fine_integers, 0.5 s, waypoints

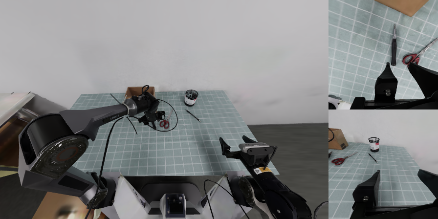R 175 -287 125, 93 1 -37, 5 -100 8, 100. L 307 104 73, 17 5 -98, 35 -94 1, 51. Camera 19 30 564, 61 1 -79, 0 -100 -2
17488,-28709,12524,25676,1279,17351,9974,30665,10397,7328,-30570,-5495,-2732,5097

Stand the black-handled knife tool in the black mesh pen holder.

17494,-28719,12540,25665,1289,17347,9980,31092,10718,4173,-30539,-5488,-2715,3814
